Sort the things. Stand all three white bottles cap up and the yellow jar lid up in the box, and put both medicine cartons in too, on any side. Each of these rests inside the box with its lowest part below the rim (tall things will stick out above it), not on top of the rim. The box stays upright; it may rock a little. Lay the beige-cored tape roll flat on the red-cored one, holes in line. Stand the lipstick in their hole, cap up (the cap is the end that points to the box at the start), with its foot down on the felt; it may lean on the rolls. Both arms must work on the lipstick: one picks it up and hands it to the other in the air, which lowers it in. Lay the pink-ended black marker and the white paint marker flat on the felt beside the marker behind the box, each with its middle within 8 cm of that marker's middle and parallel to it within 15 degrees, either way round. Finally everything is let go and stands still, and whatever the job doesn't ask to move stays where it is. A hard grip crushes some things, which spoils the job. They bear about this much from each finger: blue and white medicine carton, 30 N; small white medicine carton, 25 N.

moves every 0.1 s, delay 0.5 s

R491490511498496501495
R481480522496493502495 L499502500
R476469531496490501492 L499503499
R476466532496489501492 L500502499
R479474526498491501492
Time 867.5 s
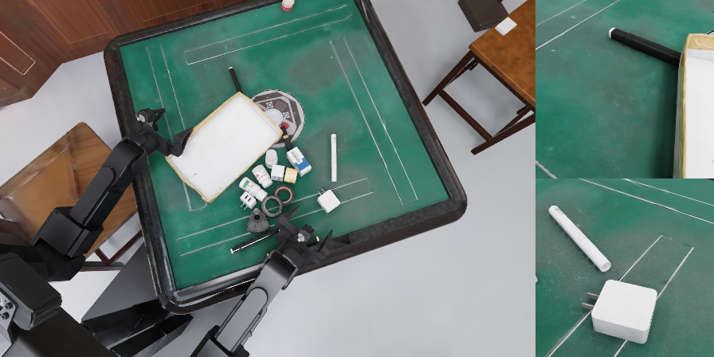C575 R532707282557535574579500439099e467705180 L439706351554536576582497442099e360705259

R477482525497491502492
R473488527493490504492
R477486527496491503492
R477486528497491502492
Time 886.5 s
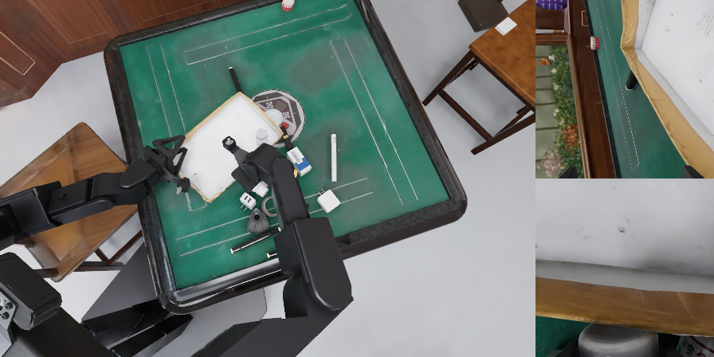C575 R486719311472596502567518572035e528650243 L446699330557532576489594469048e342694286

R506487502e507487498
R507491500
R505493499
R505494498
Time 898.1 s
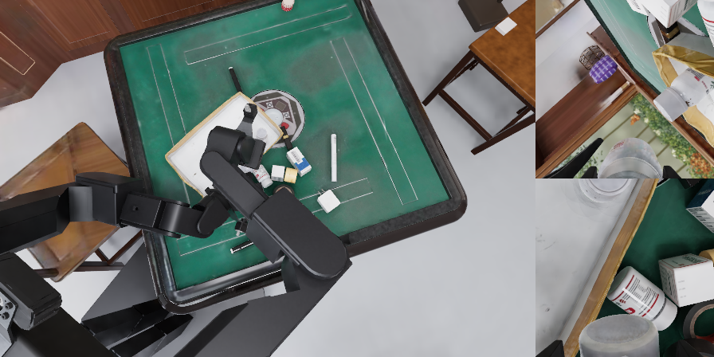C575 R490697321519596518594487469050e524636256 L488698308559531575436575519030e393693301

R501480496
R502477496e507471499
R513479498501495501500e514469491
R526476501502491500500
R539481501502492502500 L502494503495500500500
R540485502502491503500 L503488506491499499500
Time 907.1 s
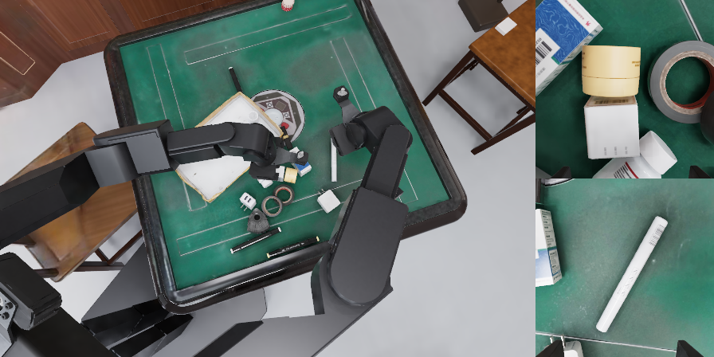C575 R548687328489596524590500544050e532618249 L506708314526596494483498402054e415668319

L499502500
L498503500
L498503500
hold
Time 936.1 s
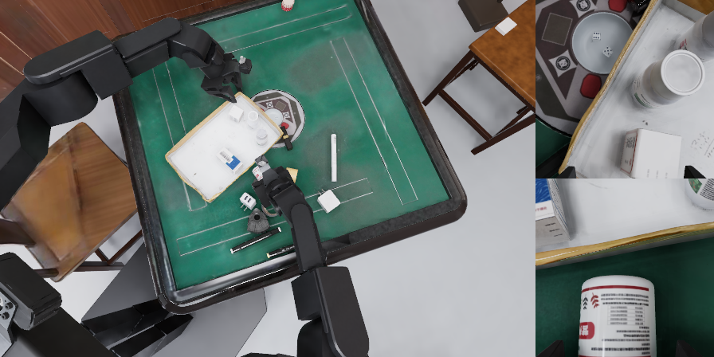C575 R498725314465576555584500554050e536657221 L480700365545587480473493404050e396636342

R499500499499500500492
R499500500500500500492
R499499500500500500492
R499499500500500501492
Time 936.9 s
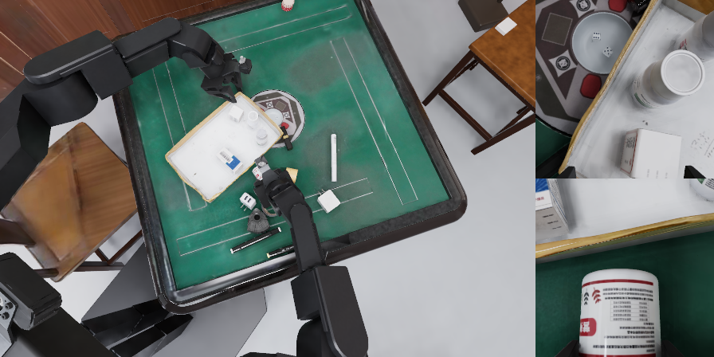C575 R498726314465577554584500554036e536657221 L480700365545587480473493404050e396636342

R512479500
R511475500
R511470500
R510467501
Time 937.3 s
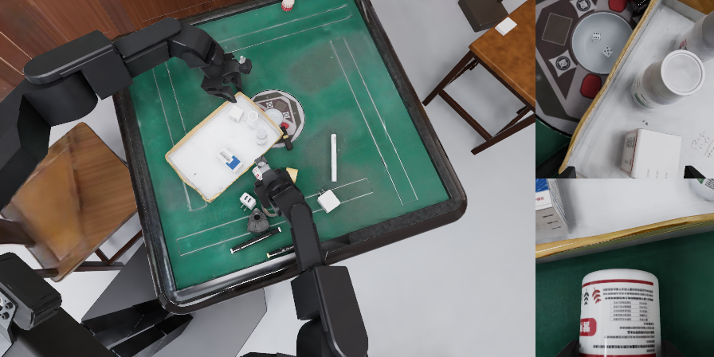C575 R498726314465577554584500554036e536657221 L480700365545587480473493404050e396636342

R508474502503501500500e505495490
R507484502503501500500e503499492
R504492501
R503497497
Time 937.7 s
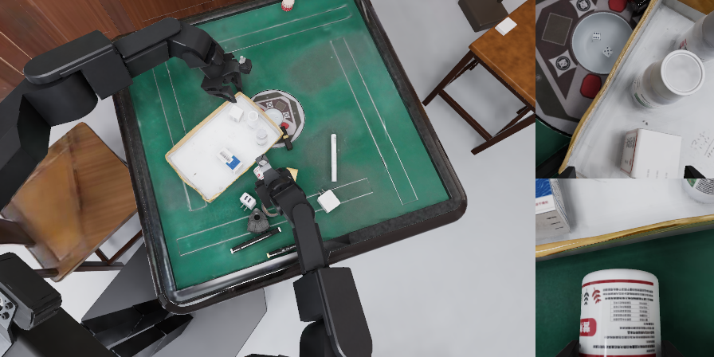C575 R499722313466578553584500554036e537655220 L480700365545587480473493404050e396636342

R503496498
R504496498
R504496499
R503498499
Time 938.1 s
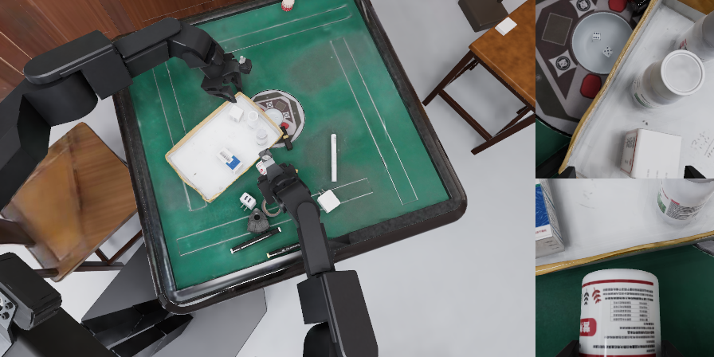C575 R501715314467577555585499553036e539653218 L480700365545587480473493404050e396636342

hold
hold
hold
hold
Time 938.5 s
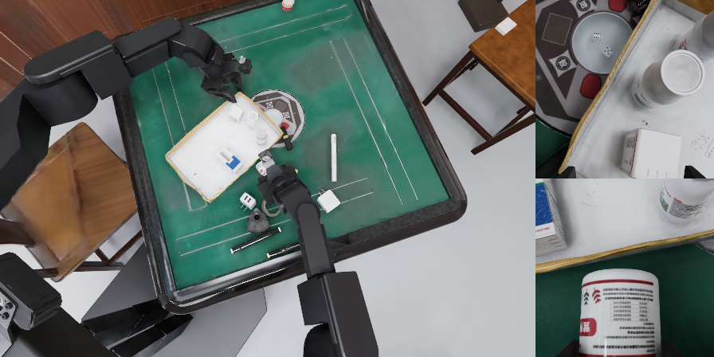C575 R501715314467577555585499553036e539653218 L480700365545587480473493404050e396636342

hold
R493496504501495496500
R485492507502490491500
R484488511503487487500
R483484514504485486500
R482486513504485486500
R485489511503486486500
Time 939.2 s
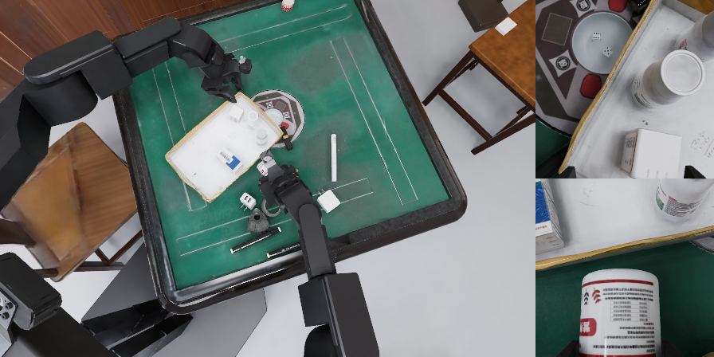C575 R501714314467577555585498553036e539652218 L480700365545587480473493404050e396636342

R485491511503486486500
R484489513504486486500
R483489513504486486500
R483491512503486485500
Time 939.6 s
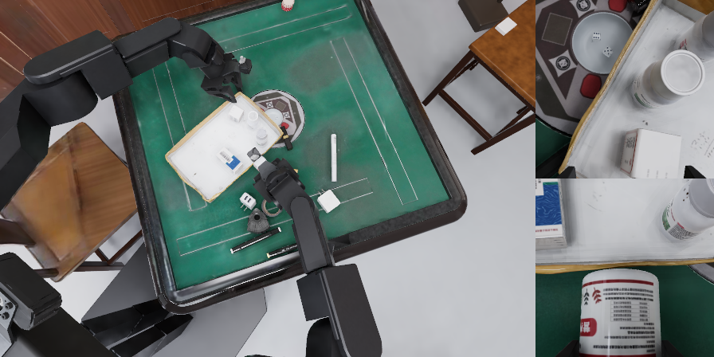C575 R499710316473580553574482565036e539649222 L480700365545587480473493404050e396636342

R483492512503486486500
R482492513504485486500
R483493513504486486500
R483493513503486486500e491493522
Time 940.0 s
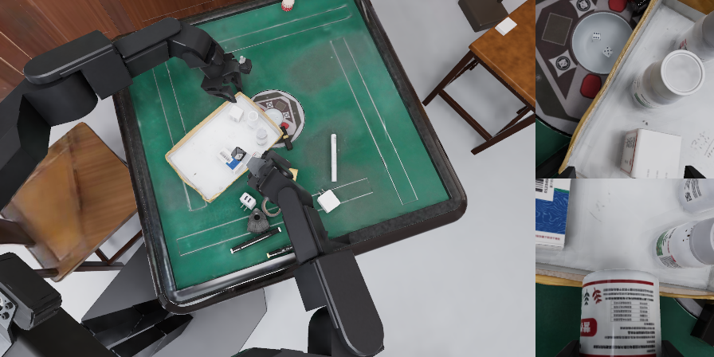C575 R497707319480583553556465575036e539644228 L480700365545587480473493404050e396636342

R482494513503486485500
R482494515504487486500
R483494514504486485500
R484495513503486485500
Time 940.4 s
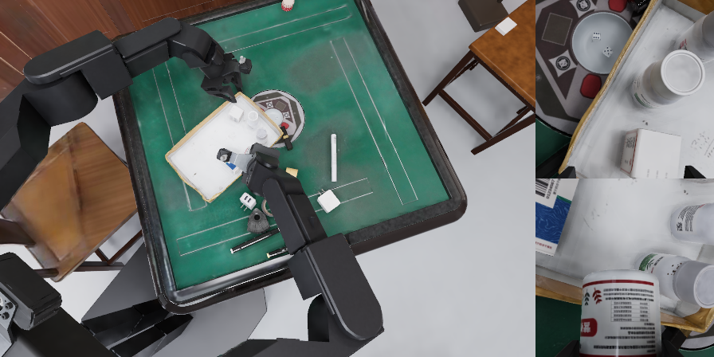C575 R493704323489583554530451582036e537640235 L480700365545587480473493404050e396636342

R484498513503486485500
R485498514504486485500
R485500513503487485500
R487501513503487484500
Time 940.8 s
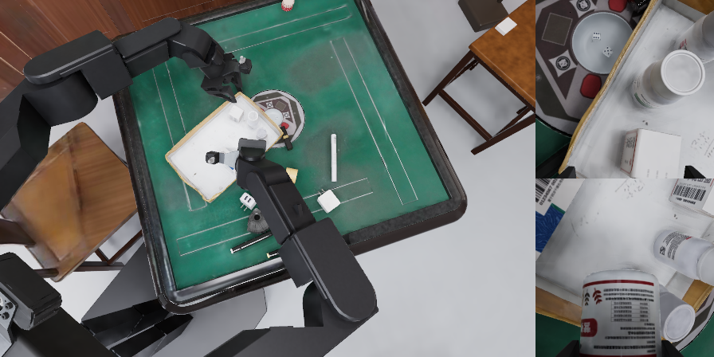C575 R490703327496583556507444583036e534638242 L480700365545587480473493404050e396636342

R486501514503486485500
R487501514503487485500
R489502513503488484500
R490503514503487484500
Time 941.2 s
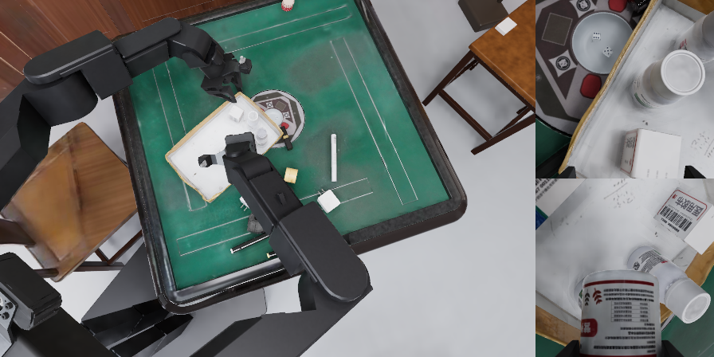C575 R486703332504579561477442578036e530633250 L480700365545587480473493404050e396636342

R491504514503488484500
R493504514503489483500
R493505514503488483500
R492505515504487484500e480496518
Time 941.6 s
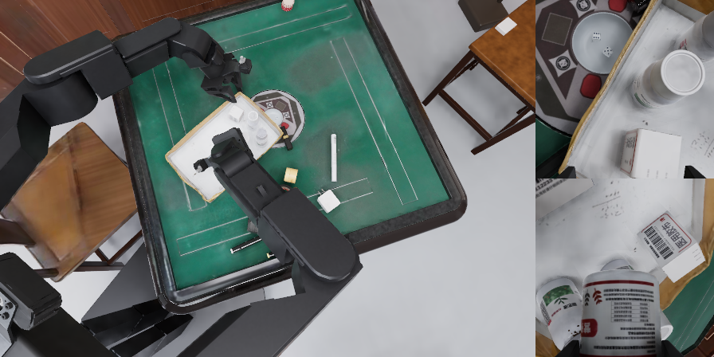C575 R481703335507576565455444570036e525631256 L480700365545587480473493404050e396636342

R494506515504488484500e481498516
R494508513503489484500
R493510512503488483500
R493507513504488484500
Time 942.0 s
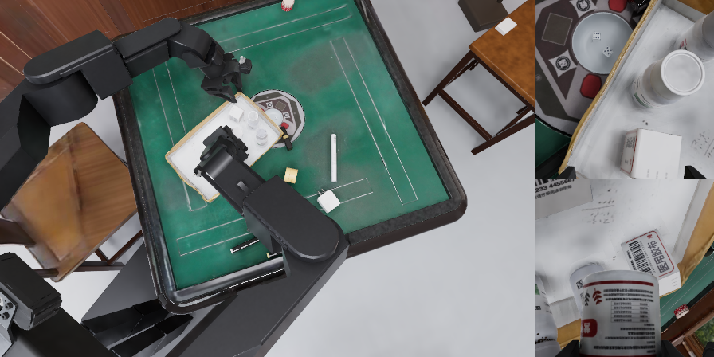C575 R476706339510570570430455555036e518628264 L480700365545587480473493404050e396636342

R495508512504488484500e484507510
R497509511504489484500e487512506
R498511505501495492500
R494511503500495494500
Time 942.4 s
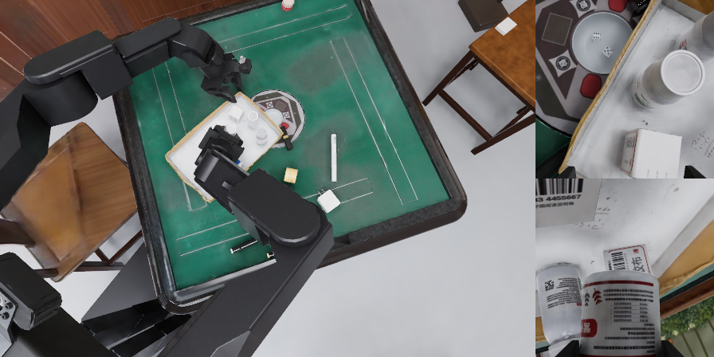C575 R474709342511565575415467541036e512628268 L480700365545587480473493404050e396636342

R495508505502496494500e494513501
R496507506502496494500e496516499
R496511503500498498500
R500504505501499497500
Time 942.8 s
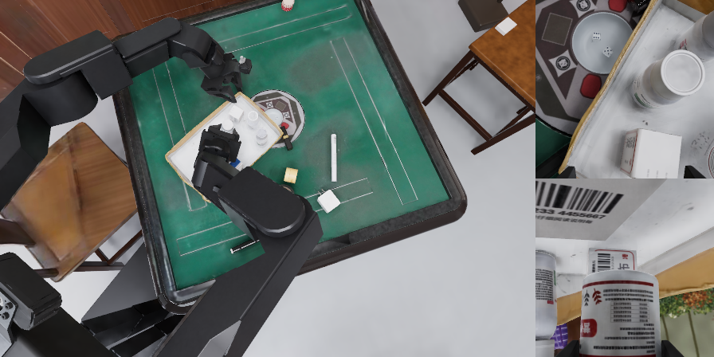C575 R472712345511559580405483525036e507630271 L480700365545587480473493404050e396636342

R507500508502501497500
R505502508502500498500e500512496
R505502508502500498500e501514495
R504505503
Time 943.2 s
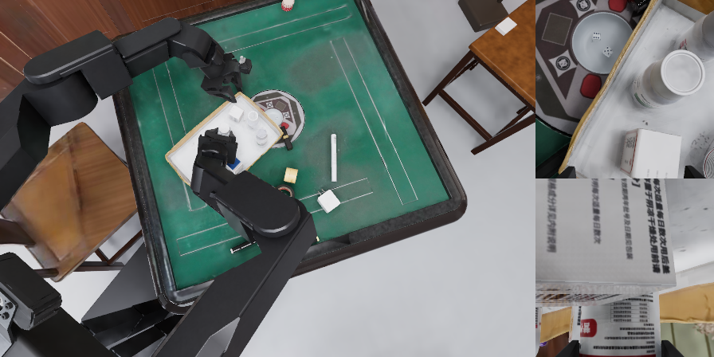C575 R470716345509558581403488519036e506634271 L480700365545587480473493404050e396636342

R510502503500503498500
R511498505501503498500
R507497506
R506498505
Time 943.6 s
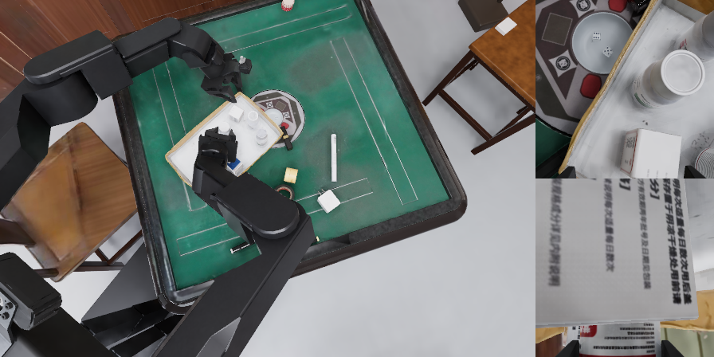C575 R469716347508557582402490517036e506637271 L480700365545587480473493404050e396636342

R507498505
R505498503
R502499502
hold
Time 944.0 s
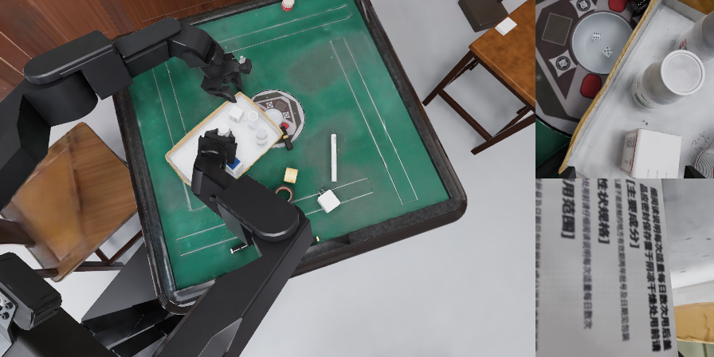C575 R469718346509557581402490518036e506639270 L480700365545587480473493404050e396636342

hold
hold
hold
hold
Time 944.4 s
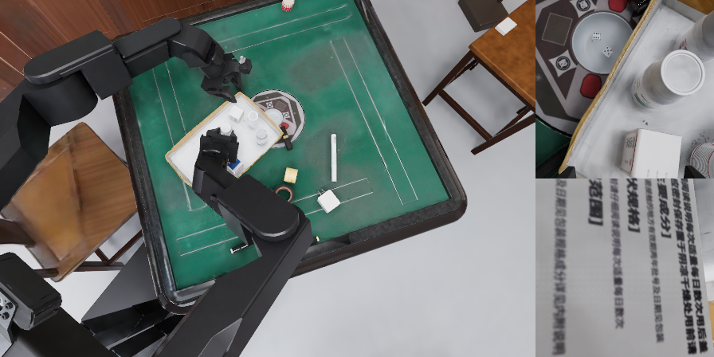C575 R471718347511557581402490520036e506639270 L480700365545587480473493404050e396636342

R499501501
R500503501
R502502500500500500517
R503500500500500500517
R503499500500500500511e505507494
R504498500e506508493
R505494495
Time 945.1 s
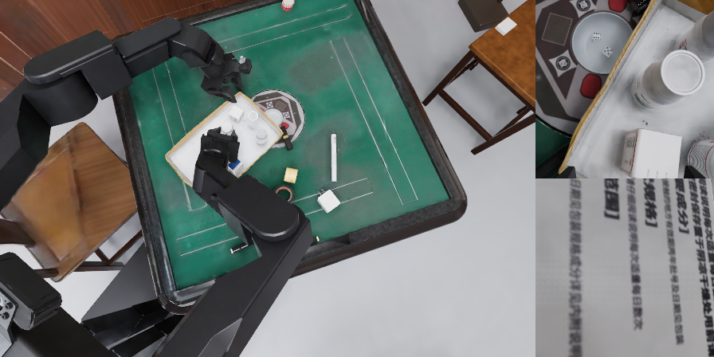C575 R472718348511557582403491520036e506639270 L480700365545587480473493404050e396636342

R505489492499501500500
R501481491500500501500
R496474492500499502500
R499476486498502504528
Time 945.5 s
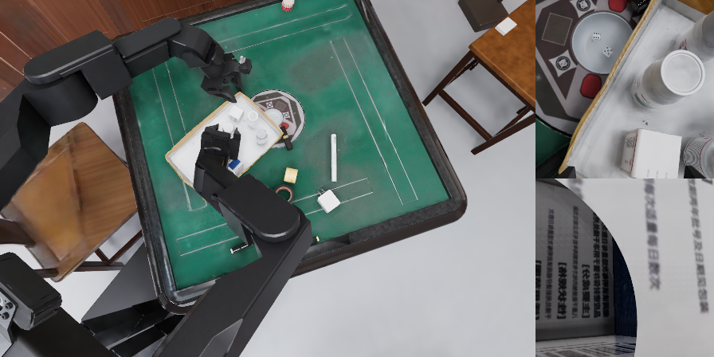C575 R472716349511556582402491519051e507640269 L480700365545587480473493404050e396636342

R502479481497505505528
R503485472495507507515 L505500488499500500505
R504488466494507509500 L510500476498499499505
R503490467494506508500 L513500468497502498500
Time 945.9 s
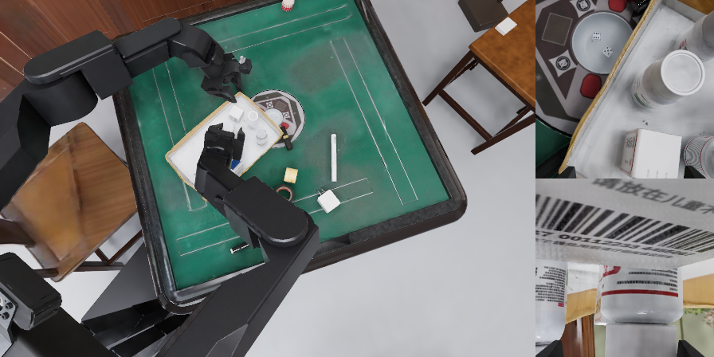C575 R475711348514556582403492522051e510638267 L480700365545587480473493404050e396636342

R505493469495506507500 L515503462496503498500
R501496469495506507500 L516504462496500498500
R503499467494506508500 L520500457496501496500
R501499476497504506500 L515499466497503497500
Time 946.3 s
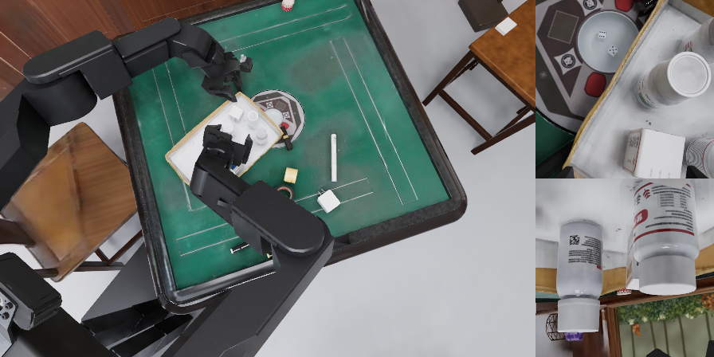C575 R479704338520562576407487535078e517635262 L482698365546587483476493403054e396636341

R504499476497505505500 L514503467497502497500
R504502471495506507500 L519505465496500497500e505520493
R507502468495506507500 L521507455496502497500
R506502475496504505500 L520506460496503497500
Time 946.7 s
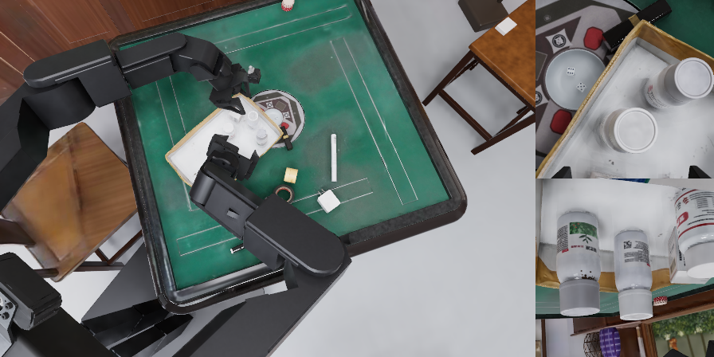C575 R484702327523570568413484547078e524637255 L489697353549585480477491403054e394640341

R504502476497505505500 L521506459497504496500
R504504472496506506500e510507481 L522509462497500496500
R506507467495507508500e512506476 L522514455495501497500
R510502478497505503500 L518511460496503498500
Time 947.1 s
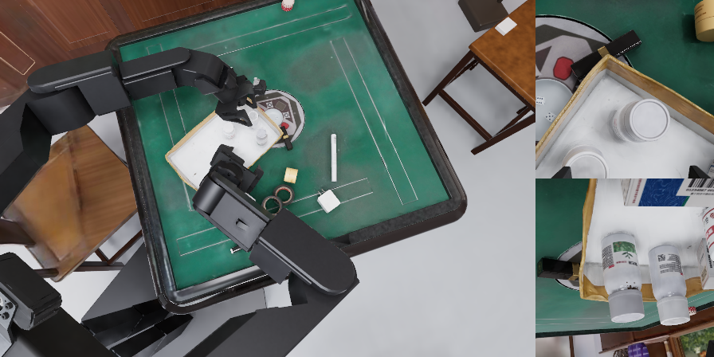C575 R488702317526575561419482556078e528642248 L493698344552583479480488403054e394644340

R507504478497505505500 L517513465497503497500
R503508472495506506500 L517518469497501497500
R508509470495507506500e510504478 L516525465496501499500
R505507478497505505500e510493485 L514522467497501500500e513522484
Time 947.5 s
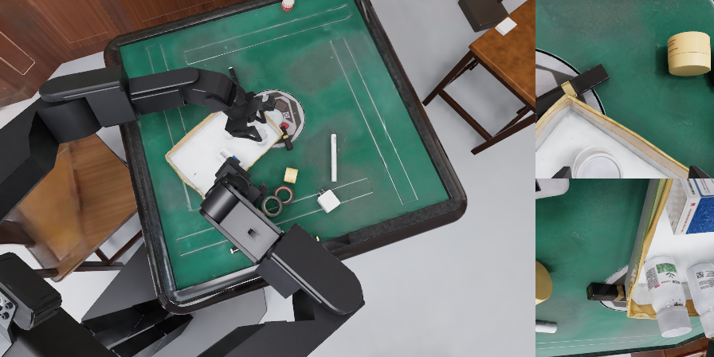C575 R491703309526580555426480564078e532645241 L499700335555580478480487403054e396649337

R511504483497503500500 L510517478e510517487
R506505484497503502500 L509512485497500499500
R503507484497502503500 L508511489
R501507485498502503500e507487495 L507510488
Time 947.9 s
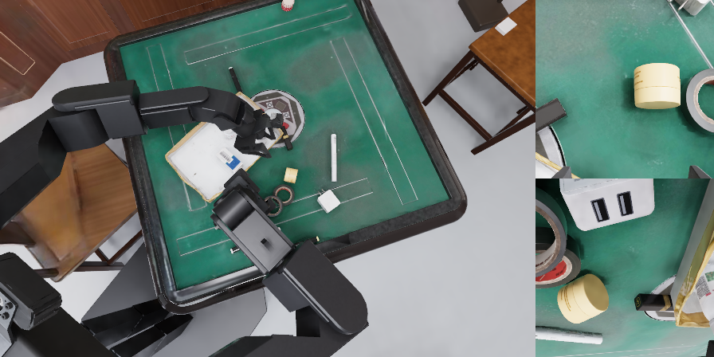C575 R495705300526584547434480572078e535649234 L504705326559577475479485403054e400654334

R500504487e507481499 L506510486
R505503488498499499500 L506509486498501500500
R502502491498500500500 L505508488
R499502492 L506508491
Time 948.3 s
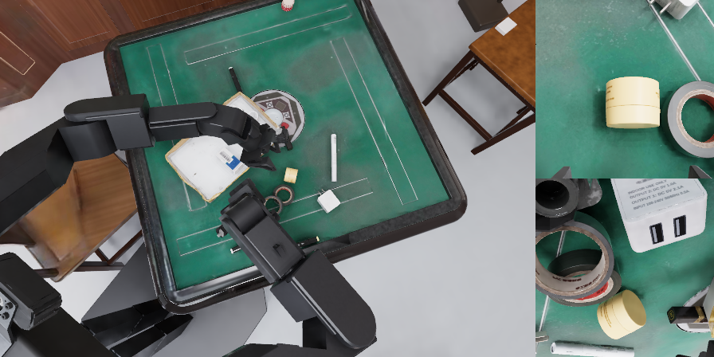C575 R498708294526587542439481577078e537647229 L507710320559577475479484404054e403659331

R496502494e502487504 L508507493499500499500
R497501496e503484506 L509507494
R502499496 L506505492
R500500497 L505504491
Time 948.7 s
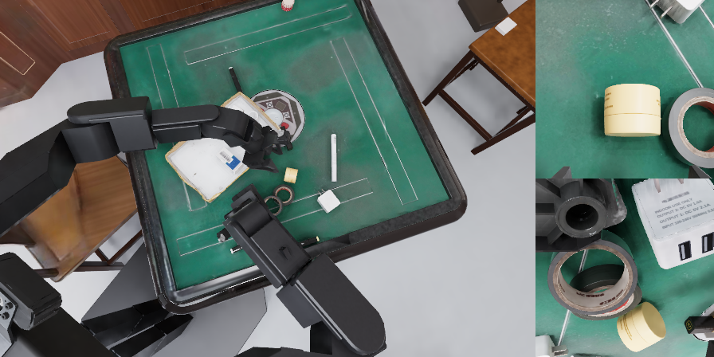C575 R499709291525588540442480579078e539643228 L509712319559576474479483404054e404660330

R498501496 L504503491
R497501497 L504503491
R499501498 L504503491
R499501498 L503502492
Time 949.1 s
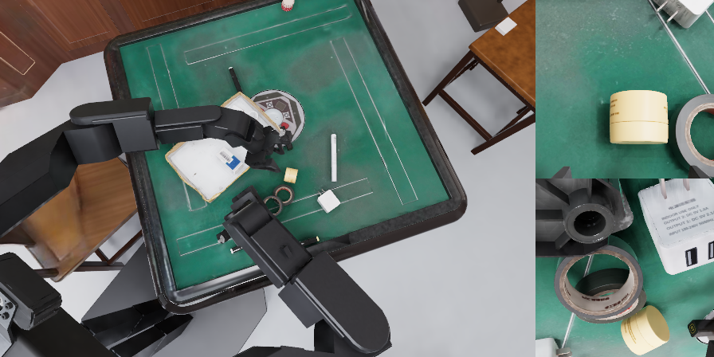C575 R499709290525588540442481579078e540640229 L510713320560576475480483403054e405660329

L501503495
L499503497
L499502498
L500501499
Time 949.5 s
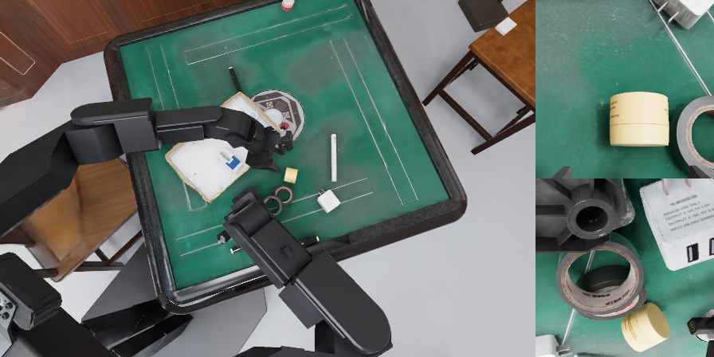C575 R499709289525588540442481579078e540640229 L511713319561575474480483404054e406660329

hold
hold
L507507497
L513515494
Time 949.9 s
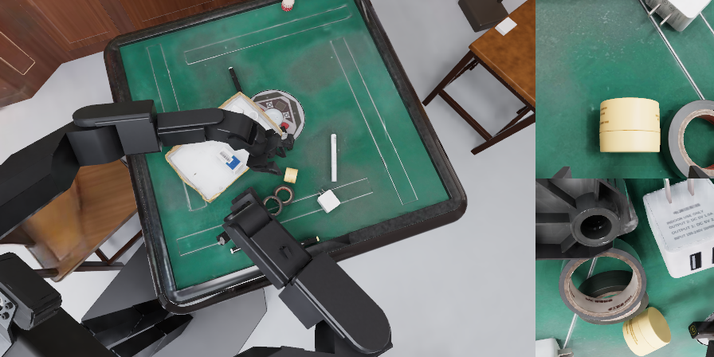C575 R498710289524589539441481579078e540640229 L511714318560575474479483404054e407661328

L516518492
L515517494
L511515500
L509512503501499501500
L507506504
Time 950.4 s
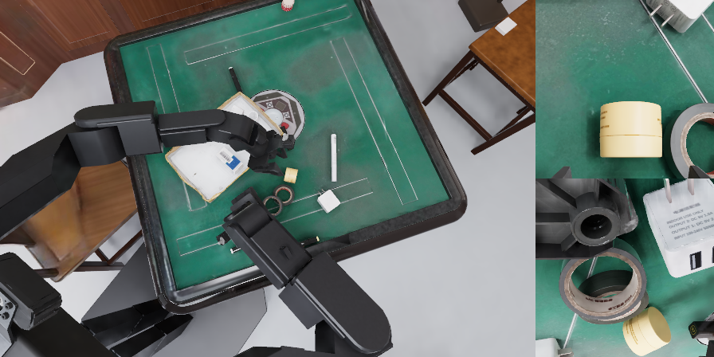C575 R498710289524589539441481579078e540640229 L513715317561575474479483404054e408661327

L506503504
L504503502
L502505500
L501502500
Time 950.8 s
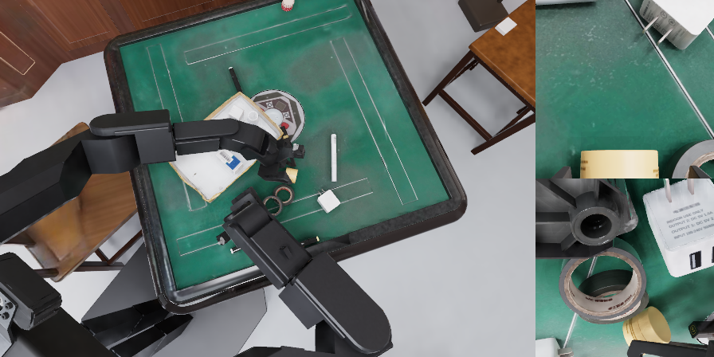C575 R498710289524589539441481579078e540640229 L519722314560575473478483404054e416662323

L501499502
L501497503500500500495
L501497503500500500495
L502497502500500499492
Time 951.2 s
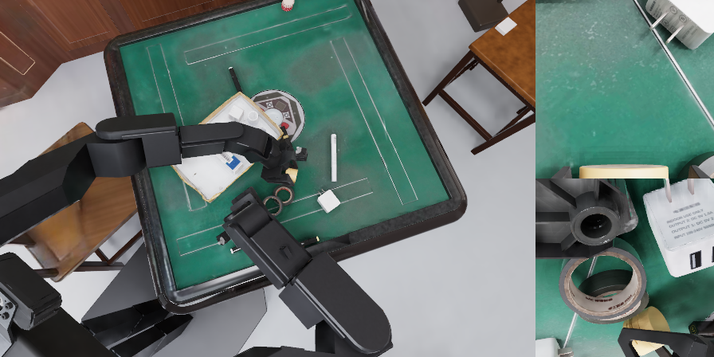C575 R498710289524589539441481579078e540640229 L520725313560575473479483404054e419662321

L502497502500500499492
L501498501500500500492
L500499501500500500492
L501499500500500500492
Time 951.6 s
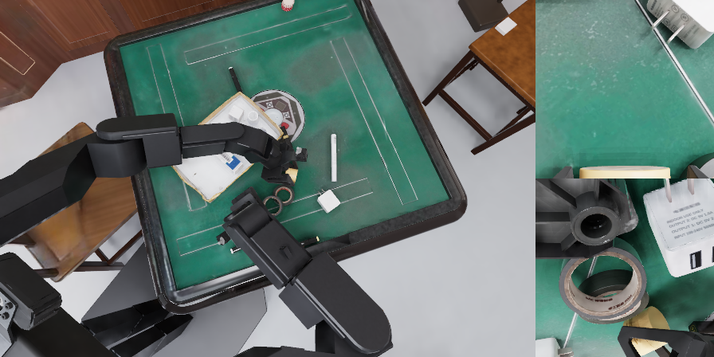C575 R498710289524589539441481579078e540640229 L520725313560576473479483404051e419662321

L500499500500500500495
L500499500500500500495
L495496502499499500506
L491493504499498500500
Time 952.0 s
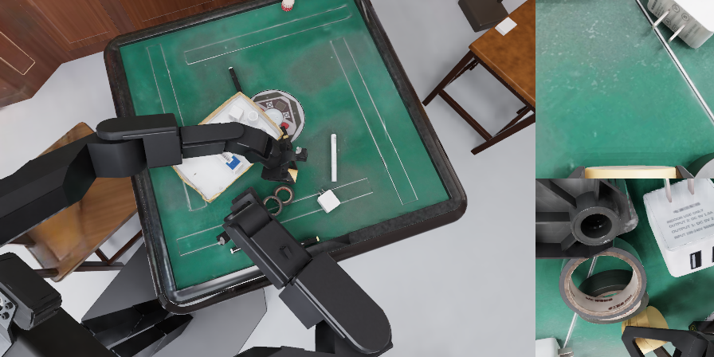C575 R498710289524589539441481579078e540640229 L520725313560575473479483404041e419662321

L487484503
L483479503499499500500
L486487501
L494495499
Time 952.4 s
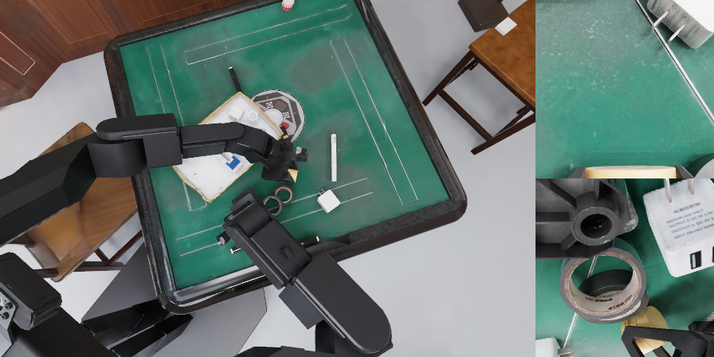C575 R498710289524589539441481579078e540640229 L520725313560576473479482404040e419662321

L496501501
L495502503
L495502503
L495502503
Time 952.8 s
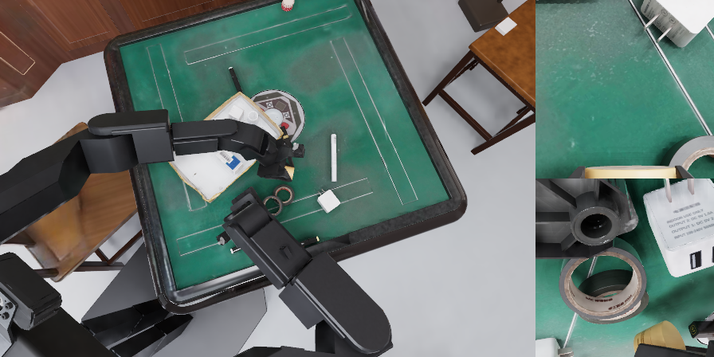C575 R498710289524589539441481579078e540640229 L517718313560576473480482404040e414662324

L495502504
L497501504
L499500502
hold
hold
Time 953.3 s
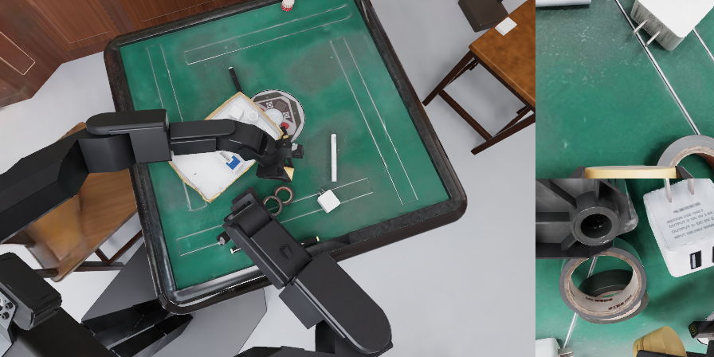C575 R498710289524589539441481579078e540640229 L517718313560575473479482404040e413662324

L492494500499497505500
L484487500499494509500
L482478500499494509500
L482474499499493511500
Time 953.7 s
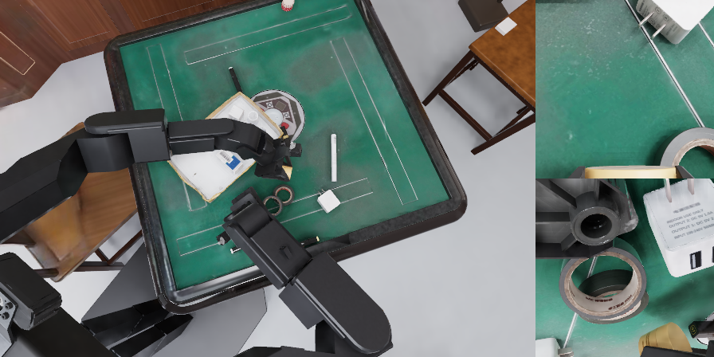C575 R498710289524589539441481579078e540640229 L516719314560575473480482404040e412663325

L482476498499492512500
L481478497499493511500
L478484497499493512500
L476488498499492514500
L476490498499492513500
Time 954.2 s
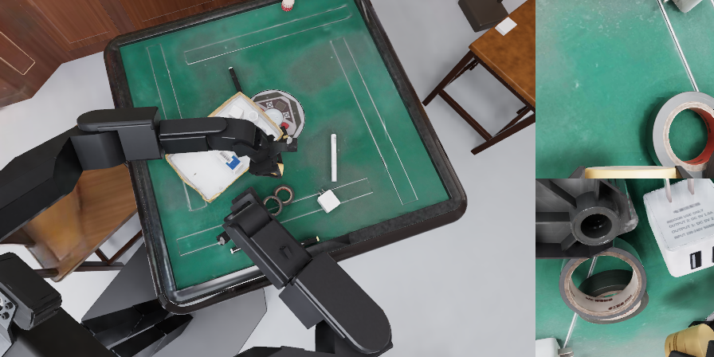C575 R498710289524589539441481579078e540640229 L507714315547586478498477403040e407663327

L476491498499492513500
L475494500500492514500e499480512
L476495501500492513500e501475514
L475494507502493514500
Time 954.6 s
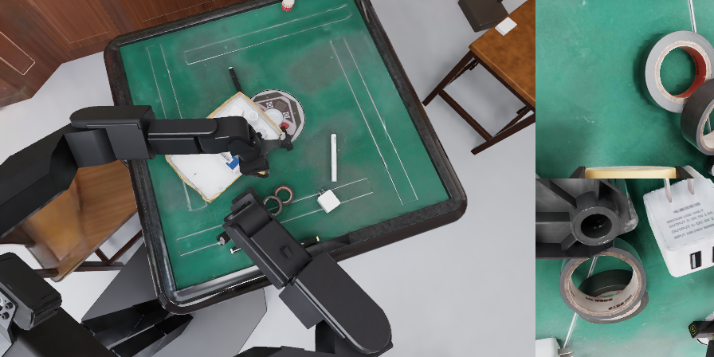C575 R498710289524589539441481579078e540640229 L498710314532593480514474404040e404662329

L475496504500492514500
L475502502500491514500
L476503503500492514500e506473511
L476503508501492515500e508468511
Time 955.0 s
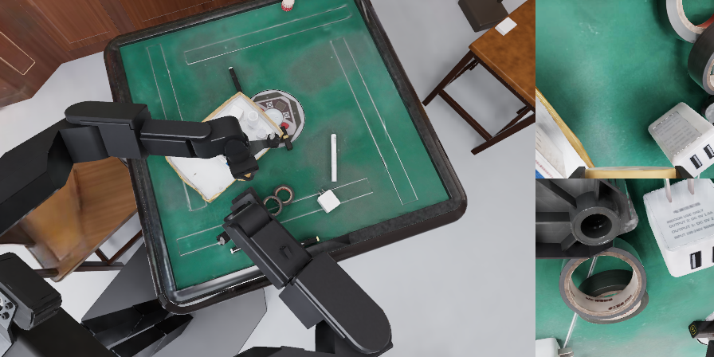C575 R498710289524589539441481579078e540640229 L486710312514597478534475409040e402660331

L477504514504491515500
L478511504500491516500
L478517497499492516500
L490510502501495509500
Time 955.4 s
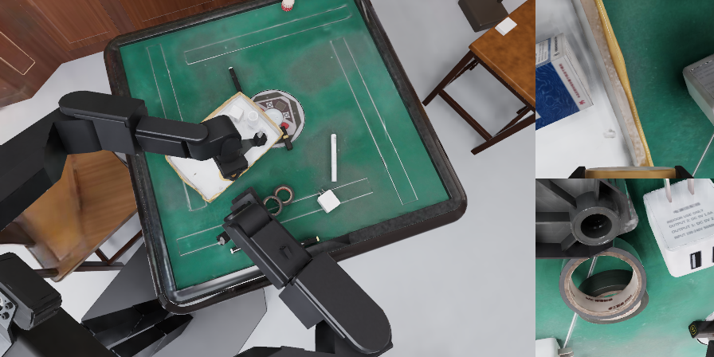C575 R498710289524589539441481579078e540640229 L475711311495596474551480416040e402654333

L495507503501496508500
L493507503501494510500e518486498
L495508505502495509500e518485498
L500506507503498506500
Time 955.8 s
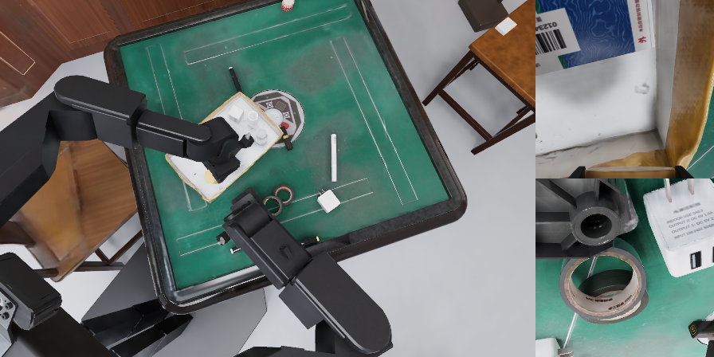C575 R498710289524589539441481579078e540640229 L464715310476592470564492424040e405646336

L502505505502498504500
L502506502502498504500
L501506500501498503500e515490497
L504504500e517485498
